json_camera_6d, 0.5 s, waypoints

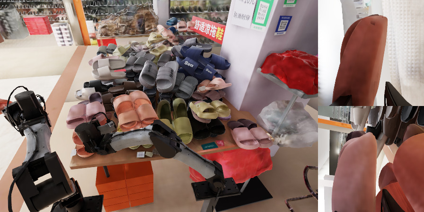R -324 78 845, -24 -50 83, 22 80 55, 25. L -625 26 677, -95 -10 28, 7 85 52, 29. Camera 711, 0 -81 -58
{"right": {"position": [-0.324, 0.078, 0.845], "rotation": [0.944, -0.319, 0.082, 0.223, 0.803, 0.552], "gripper": 0.025}, "left": {"position": [-0.625, 0.026, 0.677], "rotation": [0.293, -0.516, 0.805, 0.067, 0.851, 0.521], "gripper": 0.029}}

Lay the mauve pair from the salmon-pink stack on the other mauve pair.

{"right": {"position": [-0.316, 0.050, 0.819], "rotation": [0.948, -0.303, 0.098, 0.197, 0.800, 0.566], "gripper": 0.000}, "left": {"position": [-0.632, 0.018, 0.669], "rotation": [0.276, -0.530, 0.802, 0.061, 0.842, 0.536], "gripper": 0.000}}
